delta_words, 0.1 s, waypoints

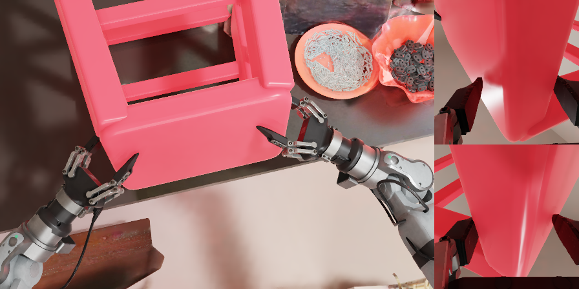R 87 883 372, -87 -37 33, -31 -11 -94, 72. L -164 880 311, 66 -31 69, -69 13 72, 66. Camera 1755, 0 94 33, 100 0 0

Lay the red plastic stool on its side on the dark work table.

R right 1 down 39 near 24 tipnear 2 tipleft 1 close 41 L right 5 down 40 near 20 tipnear 1 cw 1 tipleft 2 close 39
